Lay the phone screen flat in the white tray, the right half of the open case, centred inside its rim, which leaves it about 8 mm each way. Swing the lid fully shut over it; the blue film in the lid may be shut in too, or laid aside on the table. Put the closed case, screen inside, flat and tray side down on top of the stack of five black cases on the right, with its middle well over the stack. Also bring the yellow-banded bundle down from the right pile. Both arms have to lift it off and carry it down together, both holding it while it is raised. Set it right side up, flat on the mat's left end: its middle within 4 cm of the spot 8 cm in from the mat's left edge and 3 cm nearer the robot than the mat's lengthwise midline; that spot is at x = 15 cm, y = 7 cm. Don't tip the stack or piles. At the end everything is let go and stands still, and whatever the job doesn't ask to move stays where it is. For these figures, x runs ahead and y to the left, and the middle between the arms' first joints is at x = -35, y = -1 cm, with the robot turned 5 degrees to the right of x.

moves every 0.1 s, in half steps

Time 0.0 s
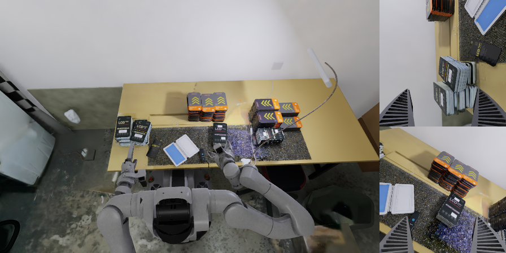C558 R542778389492566575585465539119e608742281 L417787384498537593500593463119e435749221

R499504507501486493500 L504506501496508507468
R497508513500472484500 L507512504493518515467
R500510516501468480500e496512502 L515510507493522518484e400512506
R500506518502468481500e497502487 L518510510493524518505e397510509
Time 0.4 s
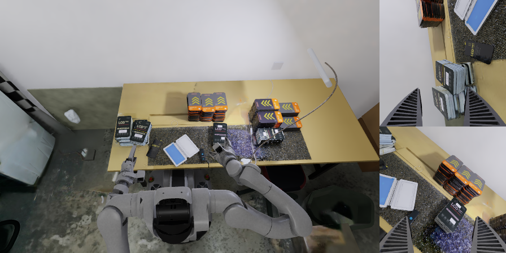C558 R542778392485565574572456553120e607743281 L418789385504542591487590459085e425751222

R497514510500468482500 L513514506492524519500
R496516507499468479500 L515512507492524519500
R491518505499464479500e516428456 L518512507492522519500
R486522504498462480500e519422461 L516510508492522519500
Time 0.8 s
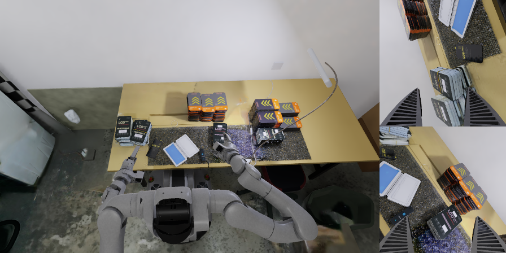C558 R542778397479566572551444565120e608737276 L420792385511549587468584457086e410753226

R485536496492464481500 L515512507492522519500
R490528502495466481500 L513512506493524521500
R491520508497466482500 L513512506493524518500
R492518509498466483500e502496510 L513512506492522519500
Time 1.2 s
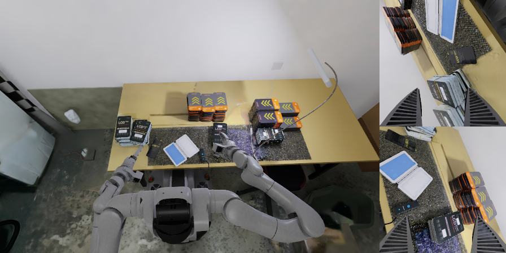C558 R541783398472571565526441576120e610728274 L422795386518555581451577458086e397754233

R494516511500466482500e501508514 L512512507492522519500
R494508516502466481500 L512512507492524519500
R493508518502466481500 L511512506492524519500
R493510515500466482500 L511512506493522521500
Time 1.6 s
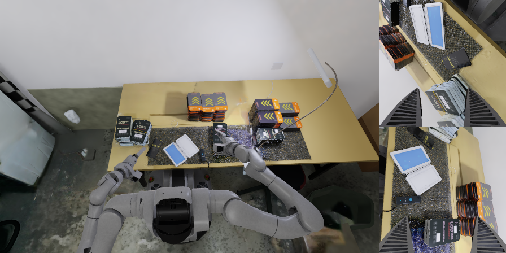C558 R540785401467574558499438579120e611728279 L425798387522563575436567463086e384754243

R493510515500466482500e501514540 L509512508493522521500
R494510516501466480500e500518541 L511512506492522519500
R496496527505466481500 L511512506492524519500
R494502523505466481500 L511512506492524519500
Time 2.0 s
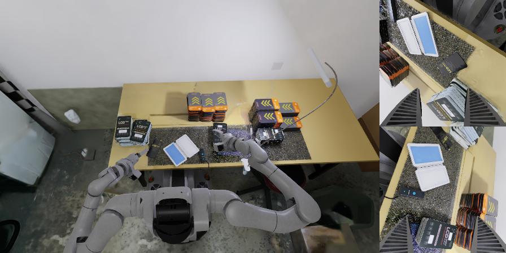C558 R540787404465579551473440575120e611729287 L427801388524570567423556470086e373751254

R494508516502464481500 L508512506493522521500
R496510515501464480500 L508512506493522521500
R496508517501466480500 L511512506492522519500e446446575
R495506519502466481500 L506512508491522521500e448434579
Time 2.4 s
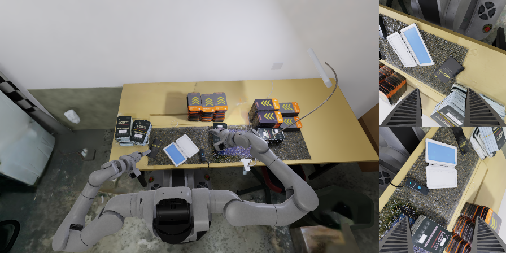C558 R539790406464583543451444567120e612726296 L429803388524576560414545478086e365745266

R495506519504466480500 L505512507492522522500
R496508517502464478500 L502510510493522521500
R495506519501464480500 L505510509493522521500
R496480543509460479500e493534587 L502510510493522521500e477420582
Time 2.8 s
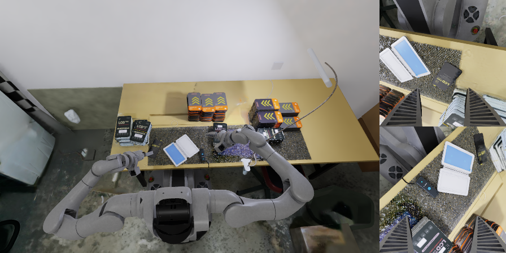C558 R538796405466588533433452556120e611727305 L431807389522583551405530491086e358732283

R497470557513452475500e487540604 L501508511493522521500e482416581
R499468561514446470500e476554620 L501512508492522522500
R496468564514440467500e462566634 L500504516493522521500
R488466568514434465500e452562647 L498500519496520520500e505430582
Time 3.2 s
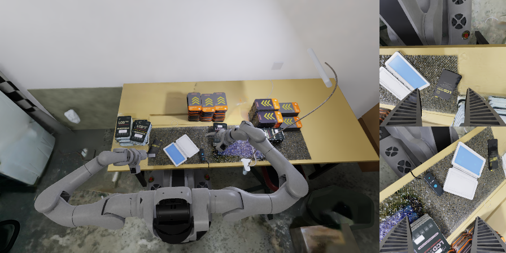C558 R540799407469591528421459546120e609734313 L432812387518590540402518504086e356716299

R480466572515428463500e448536654 L492500522498520522500e504508571
R476464573516426461500e451506654 L500484534501524521500
R479462573516428461500e453478648 L511478543501526521500e512574580
R486462571516430461500e456460635 L514476545500526518500e518562585
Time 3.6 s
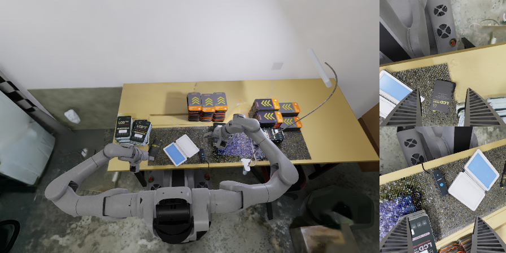C558 R538801411475594521406471519120e604738328 L431816388510594532402504518086e358723312

R492460563515444469500e465456606 L520482548505518509500
R497458554513460477500e473458576 L513502534506510502500
R496458546513478487500 L509518520503508500500e505498519
R498484524506484492500 L508526512499508502500e505492519
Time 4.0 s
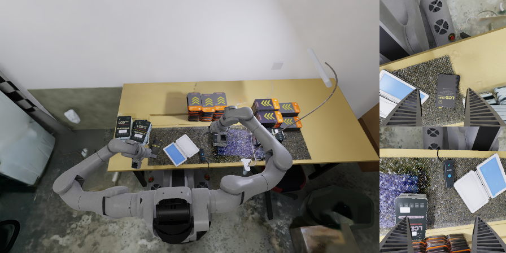C558 R537797419483596521402484494120e599733342 L434818392510594533403501526086e360727319

R497500510501486493500 L499514520
R500500510501488493500 L502512523504504501500
R500494513504488493500 L503522515
R500498510504488493500e497476516 L502528510500504500500
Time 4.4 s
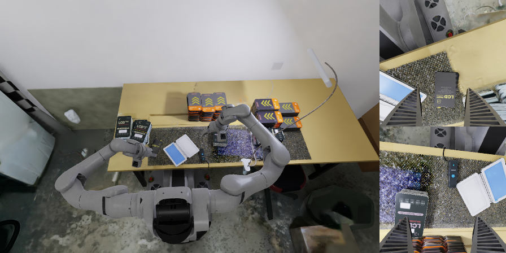C558 R537798419486597520402488486120e597731346 L434821396510593534404500528086e361728321

R499500507501488493500e497474516 L502526510500504500500e502498507
R500488516504490495500 L502522510501504498500e502494507
R499492514504490495500 L496512520
R499500504501492496500 L497514513500502500500
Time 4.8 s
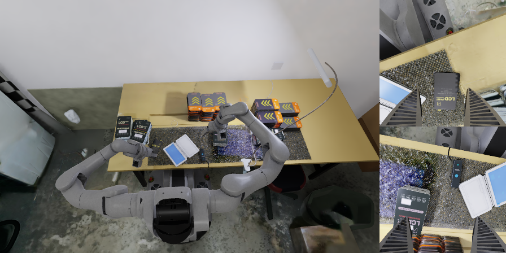C558 R537798421488597520403492479120e596728348 L434826398511593534405500531086e361729322

R500502503501492496500e500476510 L501516506
R502502504501492496500e501470508 L501514508500504500500
R500484516504494495500 L501512508
R500490510503494497500 L501514506
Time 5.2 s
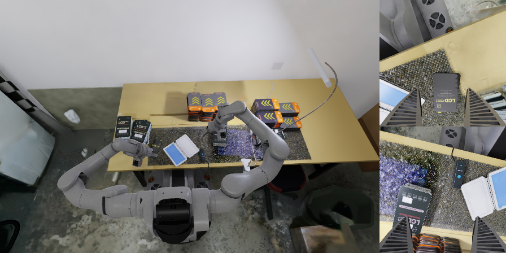C558 R537798422490597520403495475120e596725350 L434828400512593534405500532086e362730323

R499498504500494497500 L502512504501502498500
R500500503500494497500e501476506 L502512504
R500500503e502470504 L497510503
R499486514504496498500 L497510503
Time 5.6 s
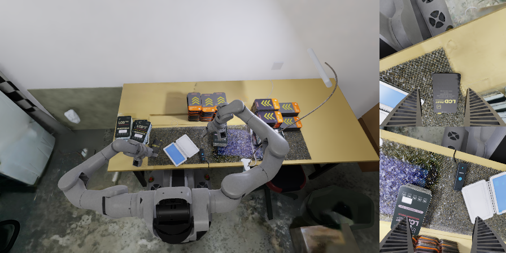C558 R537799422490598519404496471120e595722351 L434830401513593535406501533086e362731323

R500492510 L500508503500502500500
R499500502501498498500 L502508501
R500500500500496497500e503476503 L502508501
R500500500e502472504 L500508500
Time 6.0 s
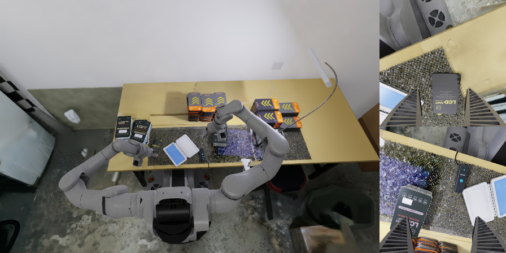C558 R537799421491598518405497469120e595720351 L434831402513593535406501533086e362732323

R497484516 L500506500
R502502504501498498500 L500506500502502501500
R501508498 L502508501
R500504497e500476503 L503506500
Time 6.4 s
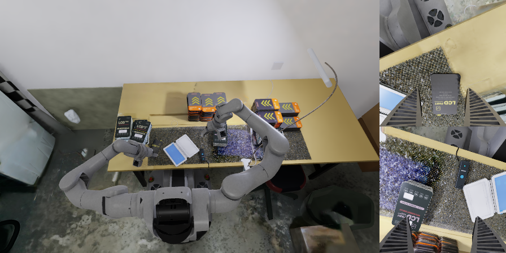C558 R537799422492598519405498469120e595718352 L434832402513593535406500534086e362732323

R500502500500496497500e500472503 L502506501
R498488512 L500506503
L502508501
R501504498500498497500 L502506501500502500500
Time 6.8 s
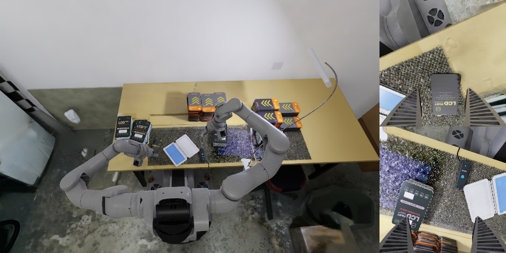C558 R537798423492598520405499468120e595716352 L434833402513593535406500534086e363733324

L500506500
L500506500
Re499484502 L500504500
Re499486502
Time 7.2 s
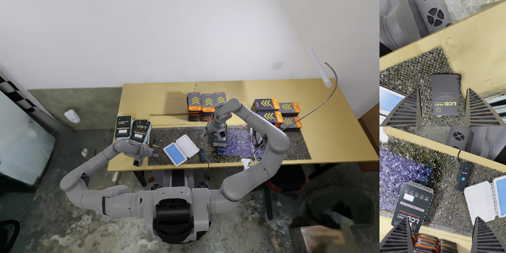C558 R537799422493598519406500467120e595714352 L434834403513593535406500535086e363733324

R498492506
hold
R501504498
R501504498
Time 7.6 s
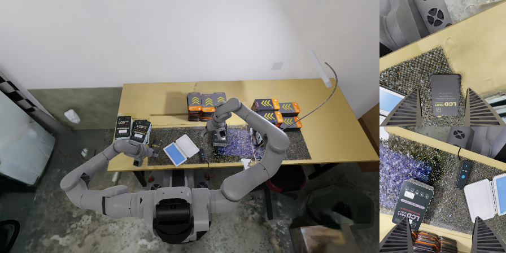C558 R537798423493598520406500467120e595714353 L434834403513593535406500535086e363733324

R501504498
hold
hold
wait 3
L499502502
